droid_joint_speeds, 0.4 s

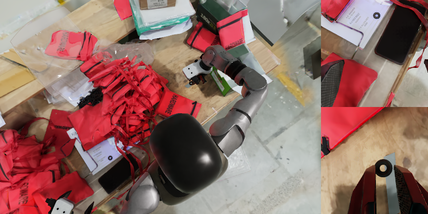R joints -48 -77 50 16 24 2 73, 258 -229 72, 0 42 -91, 100 -5 -3, 17. L joints 71 68 54 15 -50 -25 -87, 80 342 151, 39 -54 -75, -82 -58 -1, 82. Camera 24 53 876, 25 -13 -96, -52 -86 -2

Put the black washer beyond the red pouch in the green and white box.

[0.19, -0.63, -0.14, -0.06, 0.46, 0.28, 0.03, 1.00, 0.00, 0.00, 0.00, 0.00, 0.00, 0.00, 0.00, 0.00]
